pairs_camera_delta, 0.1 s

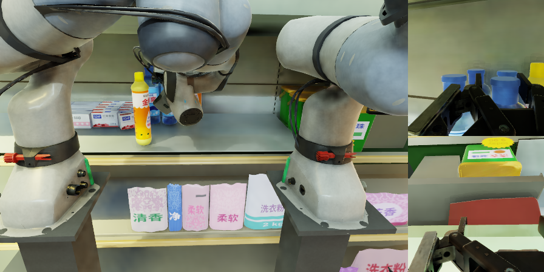R 482 -299 633, -2 60 80, -100 1 -4, 88. L -144 -254 995, -31 -59 74, 94 -12 31, 48. Camera 369, 2 -92 -38

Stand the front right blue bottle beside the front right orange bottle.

L: position x=+5 y=-2 z=+9 rotation rx=+0.9 ry=+1.1 rz=+1.0 grip=+1
